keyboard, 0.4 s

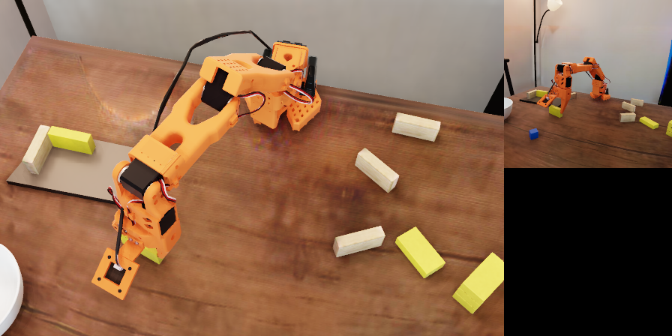R -126 673 316, -3 100 -1, 86 2 -51, 56. Camera 700, 0 84 54, 100 0 0

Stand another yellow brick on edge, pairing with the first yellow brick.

> d1 r2 w5 i1 q12 x41
